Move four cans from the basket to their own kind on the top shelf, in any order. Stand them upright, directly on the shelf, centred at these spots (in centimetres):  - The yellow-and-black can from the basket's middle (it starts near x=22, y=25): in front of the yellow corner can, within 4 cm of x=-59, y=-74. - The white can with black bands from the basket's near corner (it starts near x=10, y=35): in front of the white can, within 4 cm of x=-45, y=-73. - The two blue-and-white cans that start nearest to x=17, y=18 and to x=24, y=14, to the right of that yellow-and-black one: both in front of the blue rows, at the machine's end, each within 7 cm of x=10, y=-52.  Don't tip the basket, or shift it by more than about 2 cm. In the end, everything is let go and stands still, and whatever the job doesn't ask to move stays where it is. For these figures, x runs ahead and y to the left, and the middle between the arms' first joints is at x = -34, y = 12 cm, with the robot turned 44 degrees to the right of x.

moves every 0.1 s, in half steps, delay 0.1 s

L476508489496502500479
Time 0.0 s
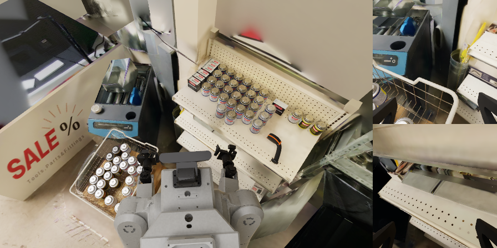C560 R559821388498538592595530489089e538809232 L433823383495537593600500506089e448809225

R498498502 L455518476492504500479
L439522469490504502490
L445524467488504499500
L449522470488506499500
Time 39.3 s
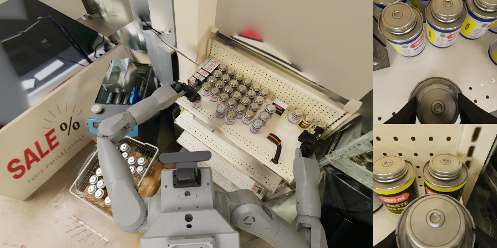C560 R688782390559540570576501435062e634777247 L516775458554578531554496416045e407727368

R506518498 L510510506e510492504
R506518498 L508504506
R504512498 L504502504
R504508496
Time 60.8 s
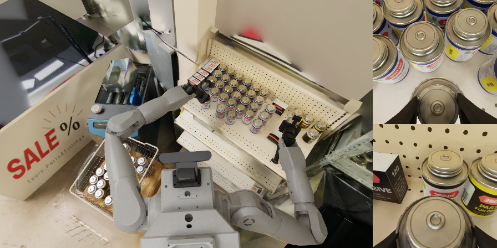C560 R662784411546541578586499450061e638776261 L532776457554576536554502416043e417726372

R502512498 L500506502
R502510498 L498504502
R502510496 L498504502
R500512496 L498504502
R500512498 L498504502
R502510498
R500508498
R498506498
R498506498
R498506498
R500504500
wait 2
R498502500500502500529 L500500500500500500526
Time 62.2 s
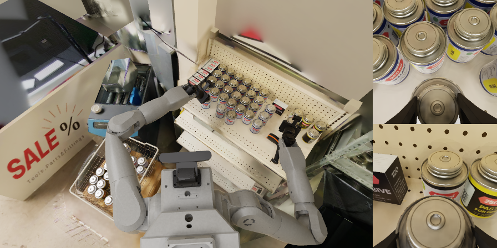C560 R662784411546541579586499449061e638776261 L533776458554576536554502416043e417726372

R498500500500502500529 L500502500500500500526
R498502500500500502526 L500502500500500500523
R500498500500500502507 L498504498500500502505
hold
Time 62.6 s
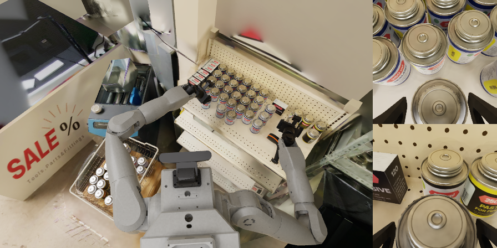C560 R662784411546541578586499449089e638777261 L533775458554576537554502416067e417726372

hold
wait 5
R498496496 L488474491
R496494492 L477448485
R491484484 L457446476
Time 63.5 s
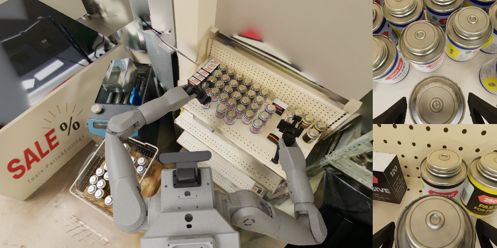C560 R662783410547541578586500449089e638777260 L532773455553577535553502415067e414725371

R485480477 L441454477502496498500
R479474469 L427484473500494498500
R476470465 L428506465498494498500
R472466461 L432522463498494500500
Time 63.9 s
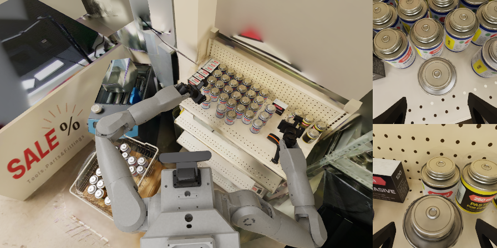C560 R659776405547541578586500449089e637778257 L520766450553575539556503417067e403723367

R472464459e479518473 L436528461498494500500
R472466459e479516475 L438532463498494498500e438508465
R474468461 L440536465498494498500e440508463
R477474469 L439536469500494498500
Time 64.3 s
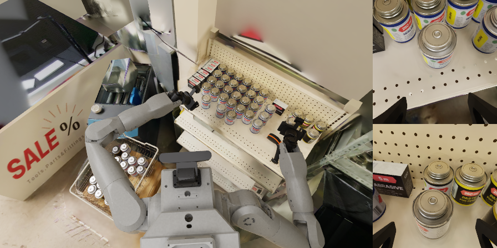C560 R655769398547541578586500449089e634780253 L510772443552576539558503419067e392725361

R481476473 L441534469500494498500
R485486481 L441538467500494498500
R489492487e507486484 L439540467500494498500
R494498494e513480489 L440540465498494498500
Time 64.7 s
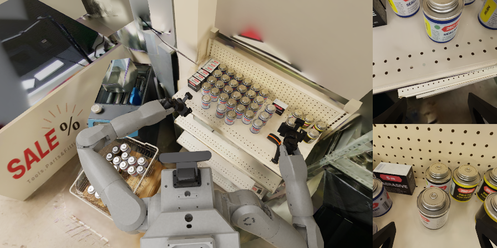C560 R652764393547541578586500449089e633780250 L499778437551575542561503421067e382728354

L441540467498494500500
L441538469500494500500e454534450
L441538467500494498500e454538446
L440546461498494498500
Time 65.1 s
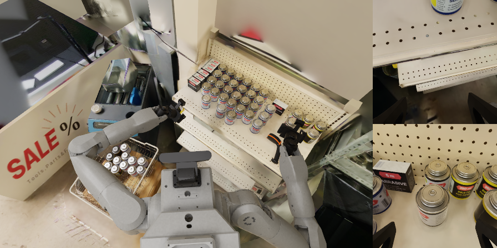C560 R652764392547542578586500449089e634778248 L487786430550574545564503423067e372733344

Re512484495 L438550461498494500500
Re512482495 L441542467500494500500
L443536467500492498500
L441536467500492498500e463526440
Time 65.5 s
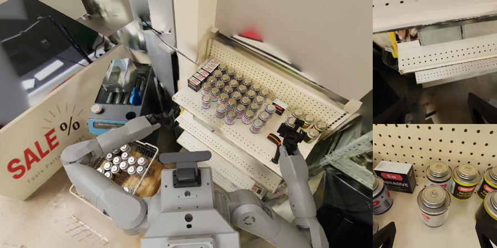C560 R651764393547542578586500449089e635776248 L478794423548575545567502425067e365736335

L442538465498494498500e465530438
L440548461496494498500
L440550459496494500500
L442542463500494500500
